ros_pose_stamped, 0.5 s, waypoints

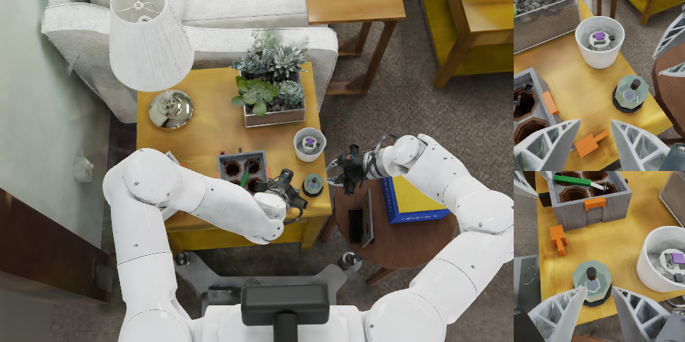R 462 -191 108, 15 62 -77, 98 -22 1, 32. L 417 -58 145, 53 -25 -81, -42 -91 0, 30. Camera -11 26 1423, 35 0 -94, -4 -100 -1
right_pose: {position: {x: 0.4619, y: -0.1911, z: 0.1082}, orientation: {x: -0.734, y: -0.589, z: -0.266, w: 0.208}}
right_gripper: {position: 0.0319}
left_pose: {position: {x: 0.4168, y: -0.0576, z: 0.1447}, orientation: {x: 0.929, y: -0.206, z: 0.300, w: 0.066}}
left_gripper: {position: 0.0296}

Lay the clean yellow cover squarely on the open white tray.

right_pose: {position: {x: 0.4744, y: -0.3083, z: 0.1502}, orientation: {x: -0.865, y: -0.397, z: -0.288, w: 0.105}}
right_gripper: {position: 0.0323}
left_pose: {position: {x: 0.4167, y: -0.0575, z: 0.1446}, orientation: {x: 0.929, y: -0.206, z: 0.300, w: 0.066}}
left_gripper: {position: 0.0298}
